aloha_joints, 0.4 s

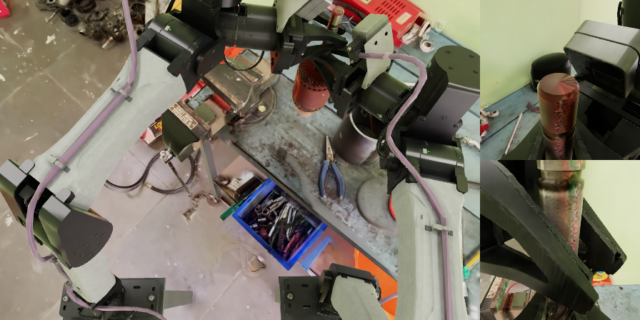R joints -14 64 57 -5 -55 -13, 344 -171 380, 73 67 -13, 68 -73 2, 15. L joints -36 110 113 -20 53 15, 342 -182 425, 0 -98 -17, -100 1 -2, 15. Camera 9 -47 816, 36 1 -93, -1 -100 -1
[-0.623, 1.916, 1.969, -0.348, 0.929, 0.260, 0.17, -0.236, 1.125, 0.987, -0.096, -0.967, -0.219, 0.17]

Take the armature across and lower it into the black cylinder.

[-0.612, 1.941, 1.945, -0.326, 0.910, 0.242, 0.00, -0.243, 1.109, 1.005, 0.002, -0.983, -0.226, 0.01]
